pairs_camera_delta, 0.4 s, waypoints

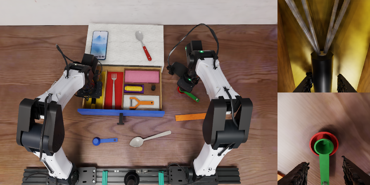R 211 -32 854, -1 33 95, 61 -74 26, 39. L -208 12 879, -1 33 94, 100 2 0, 27. Camera 866, 1 -32 -95

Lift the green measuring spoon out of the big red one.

R: position x=-1 y=+13 z=+28 rotation rx=-0.4 ry=+0.3 rz=+0.9 grip=+1 | L: position x=+3 y=-35 z=-69 rotation rx=+3.6 ry=+1.0 rz=-0.2 grip=-1
